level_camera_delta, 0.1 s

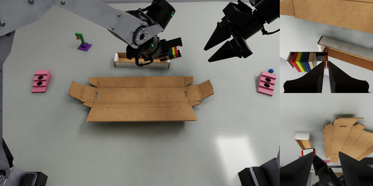R 207 343 425, -62 79 0, 0 0 -100, 50. L 64 393 480, 31 73 60, -93 35 5, 7. Camera 471, 0 78 62, 100 0 0

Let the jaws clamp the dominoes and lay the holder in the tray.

R500500500500500500499 L486505511502499512493
